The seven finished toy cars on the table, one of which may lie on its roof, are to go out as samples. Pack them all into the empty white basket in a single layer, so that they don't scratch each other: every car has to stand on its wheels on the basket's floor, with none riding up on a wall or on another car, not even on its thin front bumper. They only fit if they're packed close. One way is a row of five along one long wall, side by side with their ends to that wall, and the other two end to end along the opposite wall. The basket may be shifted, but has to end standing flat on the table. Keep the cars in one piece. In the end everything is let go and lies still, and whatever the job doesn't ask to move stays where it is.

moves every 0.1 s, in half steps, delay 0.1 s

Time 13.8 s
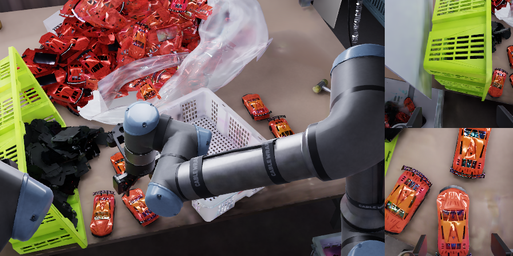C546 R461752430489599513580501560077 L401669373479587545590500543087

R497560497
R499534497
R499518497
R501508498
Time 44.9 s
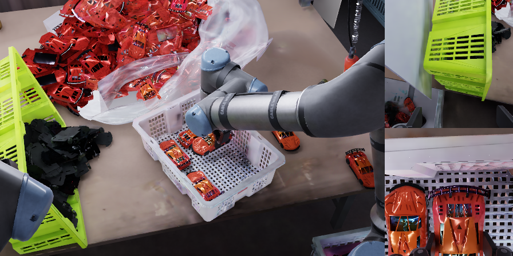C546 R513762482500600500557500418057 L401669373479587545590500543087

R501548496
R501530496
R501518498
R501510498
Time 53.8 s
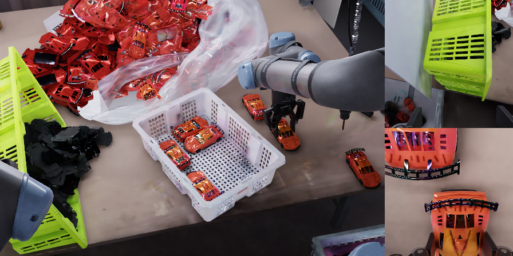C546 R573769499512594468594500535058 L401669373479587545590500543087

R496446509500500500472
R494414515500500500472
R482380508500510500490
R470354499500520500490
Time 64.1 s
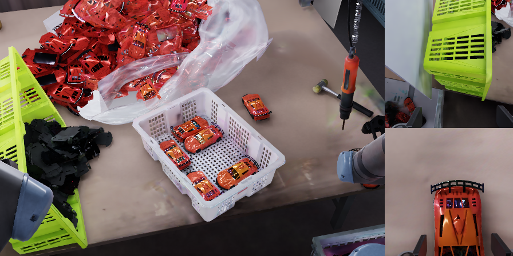C546 R628769463491594533597500526077 L401669373479587545590500543087

hold
hold
R500500500500500500460
R500500500500500500460
R500498500500500500460
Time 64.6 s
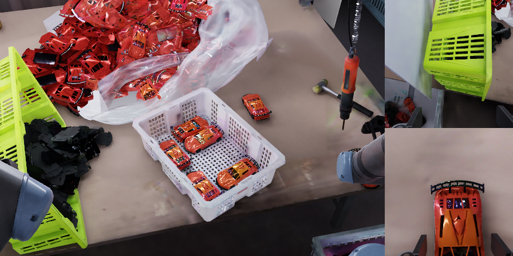C546 R628769463491594533597500526077 L401669373479587545590500543087

hold
R501486498500500500466
R501474496500500500473
R502436490500500500473
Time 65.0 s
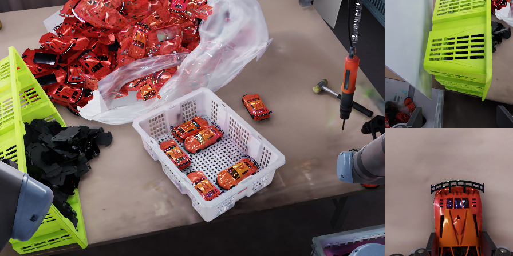C546 R628769463491594533597500526057 L401669373479587545590500543087

R503402486500500500473
R480378479500508500490
R456364475500516500490
R406378472500532500490
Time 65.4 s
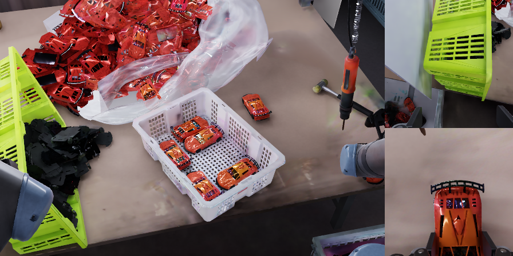C546 R627758461491594533597500524057 L401669373479587545590500543087

R363398473500546500490
R328418473502556501490
R308434471502562501490
R297442471502566501490
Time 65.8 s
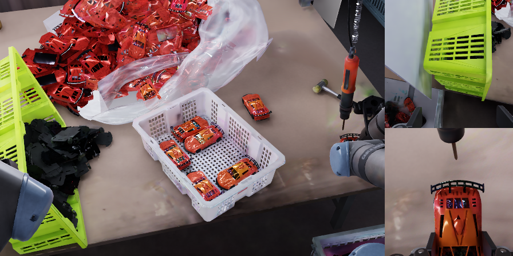C546 R610745458498594533600500505056 L401669373479587545590500543087

R290444471502568501490
R292450478503566499490
R293450487503566499490
R294460506503566499490
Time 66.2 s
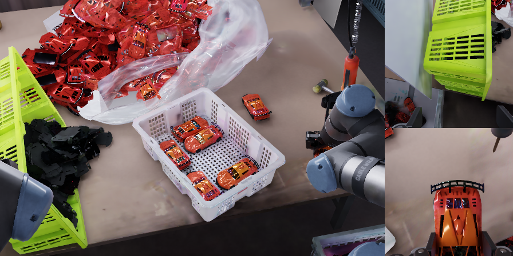C546 R585739455507594532597500477056 L401669373479587545590500543087

R295470526503566499490
R293480543503568499490
R290488556503568499490
R287492564502570501490
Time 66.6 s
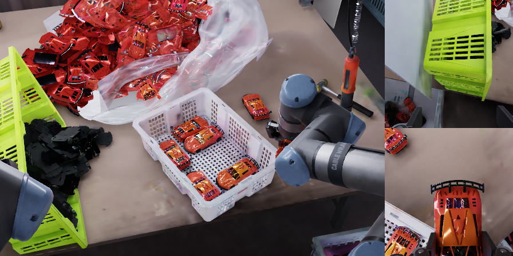C546 R560736459517594529587500451056 L401669373479587545590500543087

R287494568502570501490
R294496567500566500490
R303498566500564500490
R345500552500550500490
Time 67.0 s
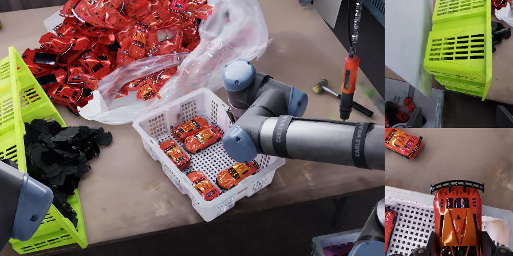C546 R535735467524594524570500429056 L401669373479587545590500543087

R385502537500538500490
R429502524500524500490
R459502512500514500490
R478500507500506500490
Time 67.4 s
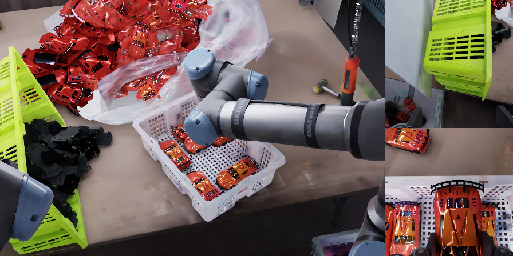C546 R522735471528594520558500419056 L401669373479587545590500543087

R488500504
R493500502
hold
hold
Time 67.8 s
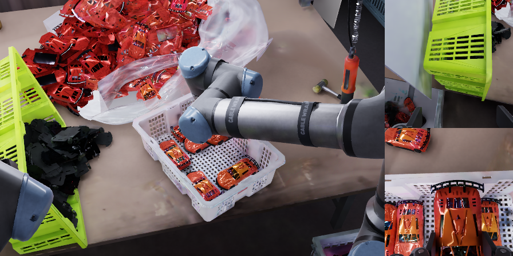C546 R521735472528594520558500418056 L401669373479587545590500543087

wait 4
R500510500
R499520502
R497558503
R496594505
R496626505
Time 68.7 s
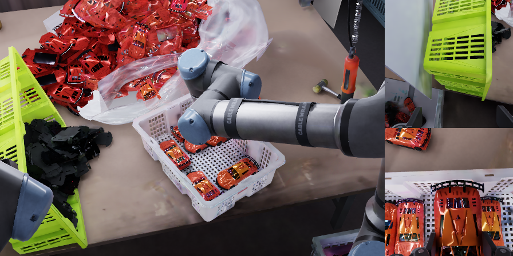C546 R520739472528594520558500418056 L401669373479587545590500543087

R499646504
R501644503
R504634501
R504612500
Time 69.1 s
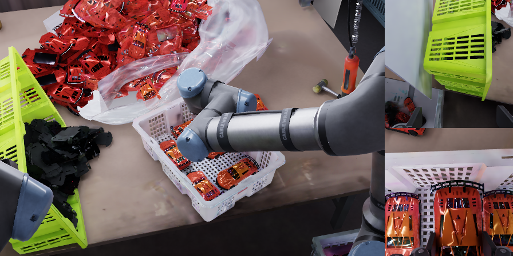C546 R519755472528594520558500418056 L401669373479587545590500543087

R504594500
R504566500
R504546500
R504528500
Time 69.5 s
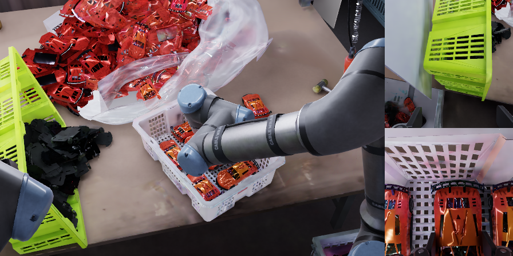C546 R520766472528594520558500418056 L401669373479587545590500543087

R504516500
R504510500
R504506500
R502502501
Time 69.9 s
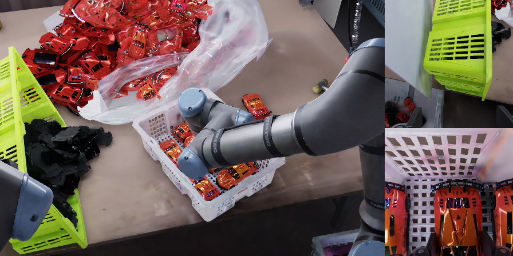C546 R520768472528594520558500418056 L401669373479587545590500543087

R502500501
hold
hold
R502500501500500500514
R500498500500500500507
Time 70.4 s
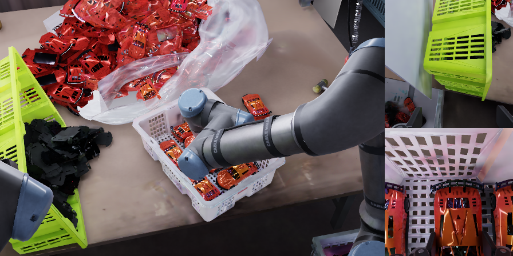C546 R520768472528594520558500418056 L401669373479587545590500543087

R500500500493500506507
R500500500487500512507
R501500498463502529500
R501498498445504543500
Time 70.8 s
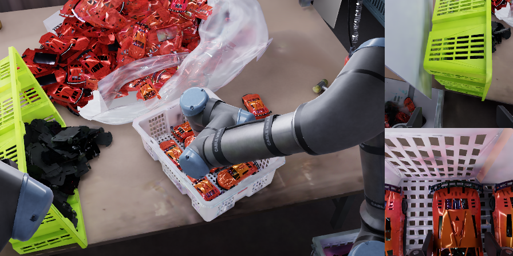C546 R521768472525595516558498418063 L401669373479587545590500543087

R506492490434506532500
R512488479429508518500
R520484469441506503500
R526484461455504495500
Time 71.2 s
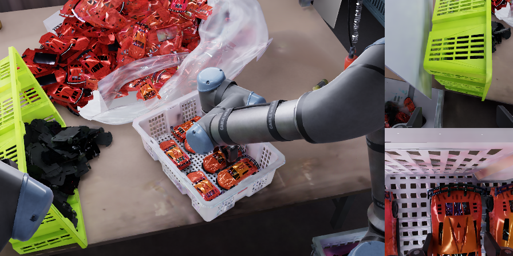C546 R522768470514598489556483419063 L401669373479587545590500543087

R531488454471502493500
R531492452482502495500
R527496459491500496500
R522496466
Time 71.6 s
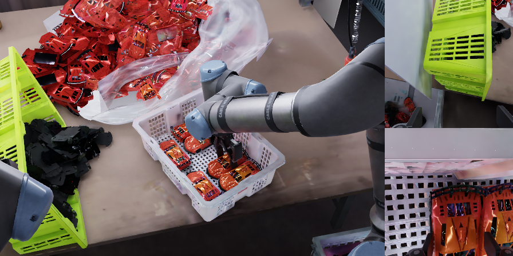C546 R526767465517596477555471421063 L401669373479587545590500543087

R513498477
R506498485
R501498492
R497498497
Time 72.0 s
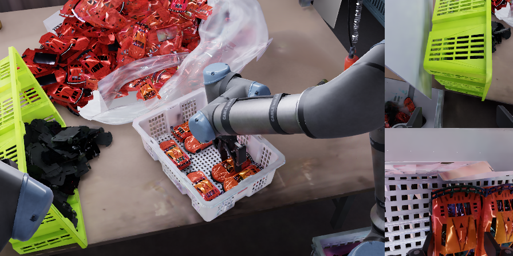C546 R528767463518595476555470422063 L401669373479587545590500543087

R496496499
R496496499
R496498499
hold
hold
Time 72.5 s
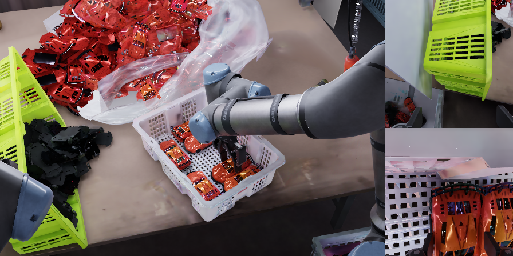C546 R527766462517596476555470422063 L401669373479587545590500543087

hold
hold
hold
R501498503500500500515
R501494503500500500515
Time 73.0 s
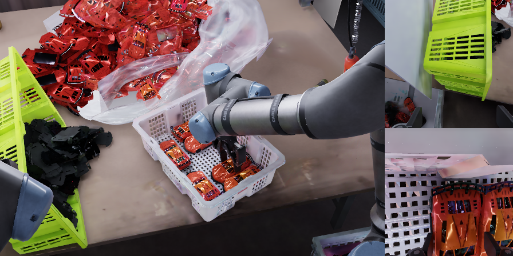C546 R527766462517596476555471422063 L401669373479587545590500543087

R497470507500500500515
R493444512500500500515
R495406530501494503500
R497374546502488505500
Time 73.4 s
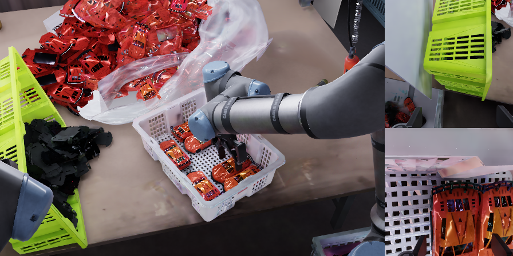C546 R527762463517596476555470422078 L401669373479587545590500543087

R515372585503466510500
R534378618506444513500
R551394650506424517500
R565406671507410520500
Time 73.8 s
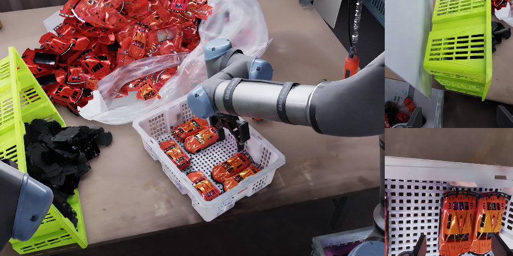C546 R528748473516597480568474431078 L401669373479587545590500543087

R575424685508402523500
R580440694508396524500
R584468699510392525500
R584492704510390525500
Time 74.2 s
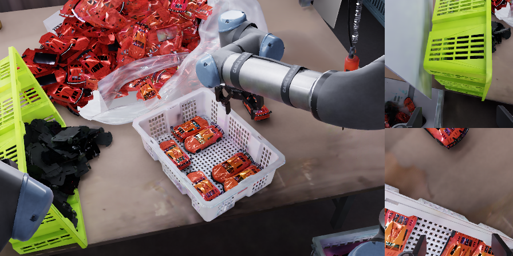C546 R537739495512599489592484464078 L401669373479587545590500543087

R586514705510390525500
R586530705510390525500
R574556676509406521500
R562578646506422517500
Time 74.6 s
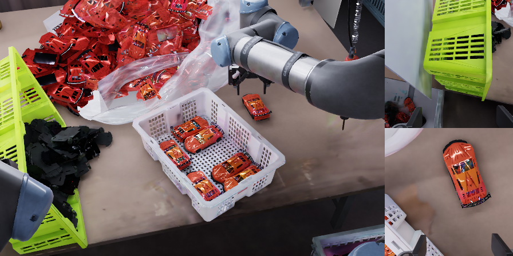C546 R546740520505600497600496509078 L401669373479587545590500543087

R543602600504446512500
R528620562503466508500
R517604534502482505500
R509584516501490503500
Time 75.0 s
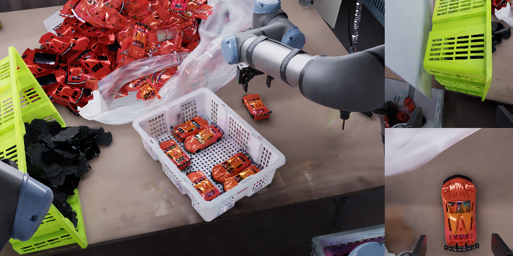C546 R551752531500600500595500530078 L401669373479587545590500543087

R506556507
R506534502
R504520501
R504512500
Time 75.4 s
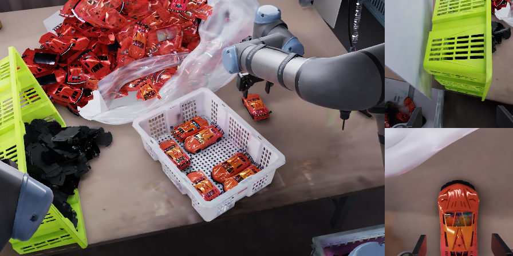C546 R551758532499600500595501532078 L401669373479587545590500543087

R504508500
R503506499
R503504499
hold
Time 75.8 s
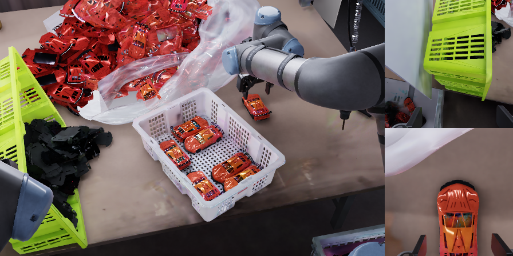C546 R552759532499600500595501532078 L401669373479587545590500543087

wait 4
R500504500
R502510501
R502526501
R502542501500502500500
R502552501
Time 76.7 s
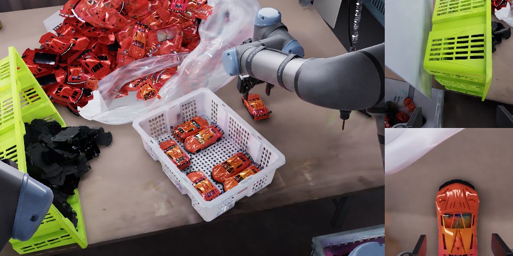C546 R552761532500600500595501532078 L401669373479587545590500543087

R502556501
R500546500
R500536500
R500522500
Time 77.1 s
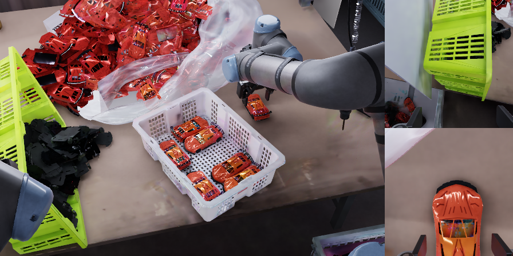C546 R552767532500600500595501531078 L401669373479587545590500543087

R500514500
R500506500
hold
hold
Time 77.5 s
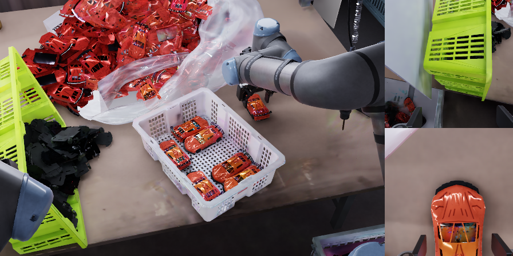C546 R552769532500600500595501531078 L401669373479587545590500543087

hold
R500500500500500500460
R500500500500500500460
R500500500500500500460
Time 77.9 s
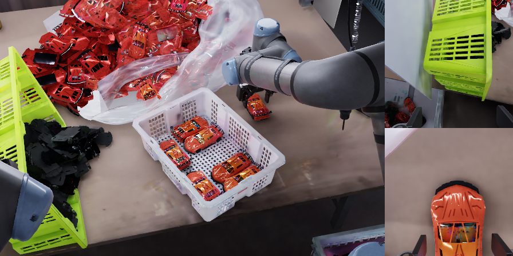C546 R552769532500600500595501531078 L401669373479587545590500543087

hold
R500488500500500500466
R500478500500500500472
R500440500500500500472
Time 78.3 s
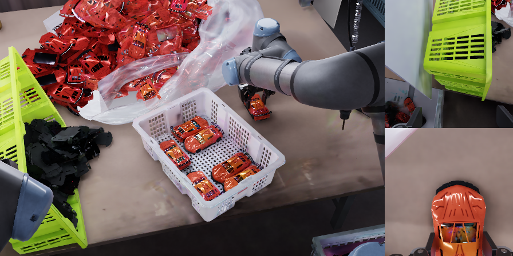C546 R552769532500600499595501531057 L401669373479587545590500543087

R500404500500500500472
R488366487502510501490
R478342472502520501490
R457340439502542501490
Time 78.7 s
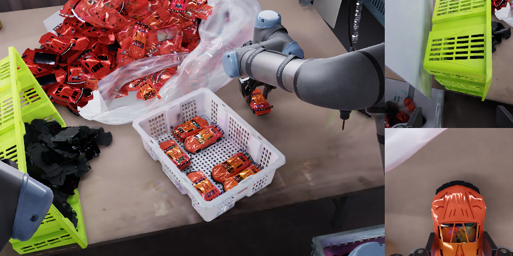C546 R552758531500600499596501529057 L401669373479587545590500543087

R435346408500560500490
R416374378500582500490
R403404351500596500490
R392436334500608500490
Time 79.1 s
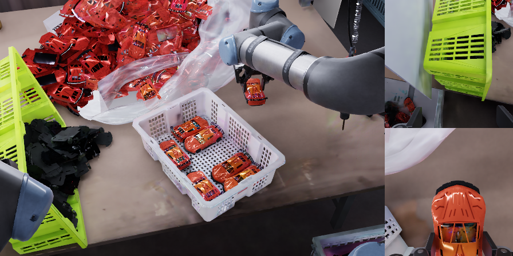C546 R544741520500600500600500503057 L401669373479587545590500543087

R386458323500614500490
R384474318500618500490
R380482317500620500490
R387486326500614500490
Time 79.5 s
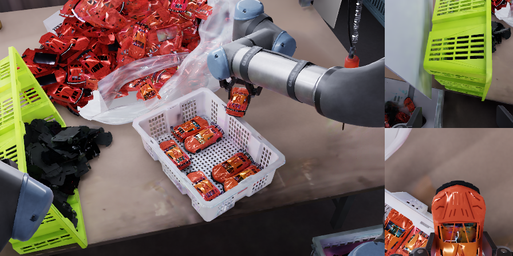C546 R530736499500600500590500456057 L401669373479587545590500543087

R394486335500608500490
R418488372500582500490
R442490407502560501490
R464492443502536501490
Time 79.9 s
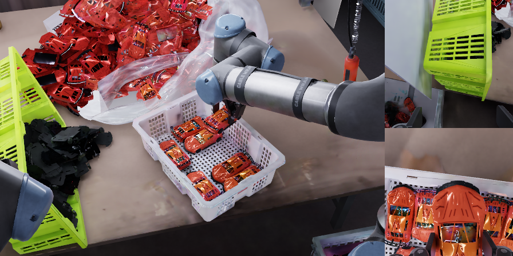C546 R519735481500600500564500423057 L401669373479587545590500543087

R478494468502520501490
R489496485500510500490
R494496493
R497496497
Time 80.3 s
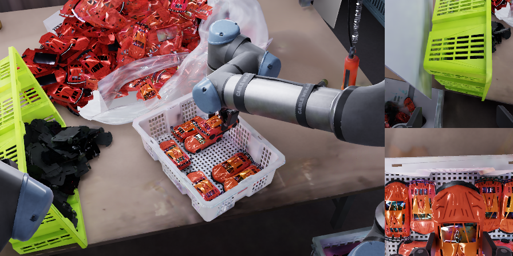C546 R516735477500600500557500418057 L401669373479587545590500543087

R497496497
R496496499
R498496499
R498496499
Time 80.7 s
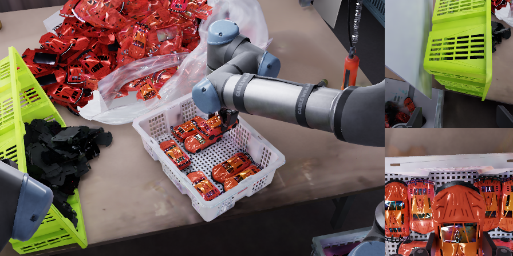C546 R516735477500600500557500418057 L401669373479587545590500543087

hold
hold
hold
hold
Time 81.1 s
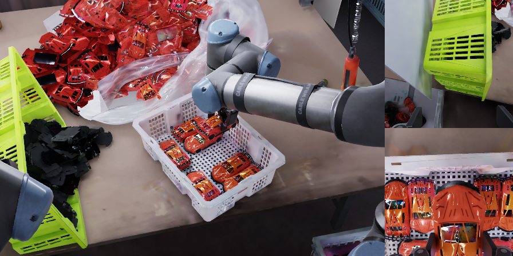C546 R516734477500600500557500418057 L401669373479587545590500543087

hold
R502512501
R502522501
R502560501
R503598499
R503630499
R503648499
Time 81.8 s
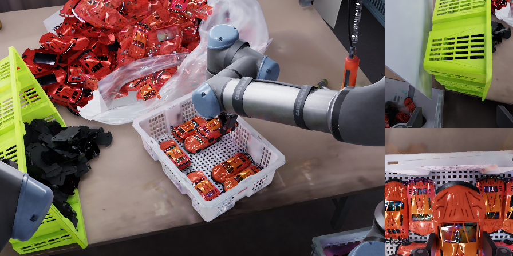C546 R516741477499600500557500418057 L401669373479587545590500543087

R503636499
R503620499
R503598499
R503580499
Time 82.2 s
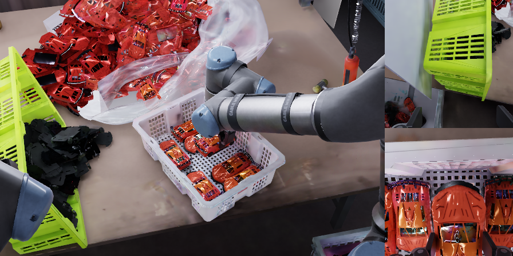C546 R515757477499600500557500418057 L401669373479587545590500543087

R503568499
R503560499
R504546500
R504536500
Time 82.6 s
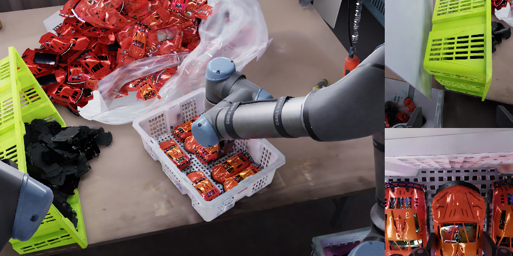C546 R515764477499600500557500418057 L401669373479587545590500543087

R503524499
R503516499
R503510499
R503508499
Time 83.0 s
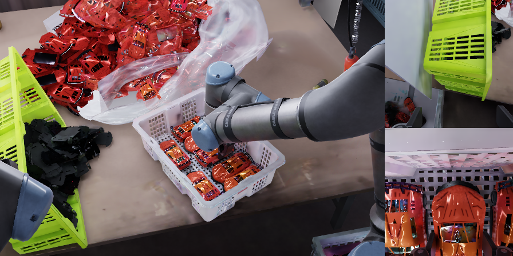C546 R515766477499600500557500418057 L401669373479587545590500543087

R504506500
R503506499
R503504499
hold
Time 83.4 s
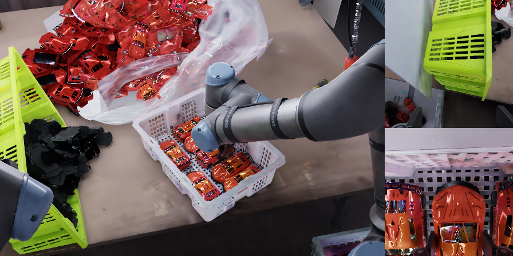C546 R516767477500600500557500418057 L401669373479587545590500543087

hold
hold
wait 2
R500498500500500500514
hold
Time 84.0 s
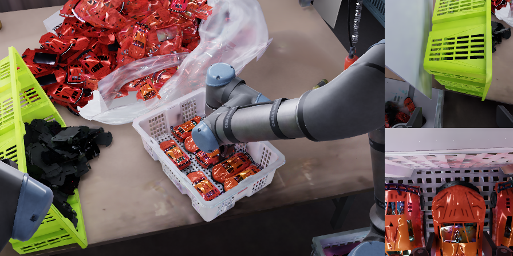C546 R516767477500600500557500418057 L401669373479587545590500543087

R500496500
R500494500
R500470500
R499448502502500501488
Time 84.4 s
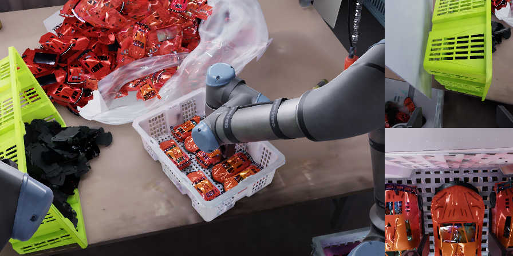C546 R516767476500600499557500418071 L401669373479587545590500543087

R496402500502500501489
R494364498502500501489
R475332486
R459310473
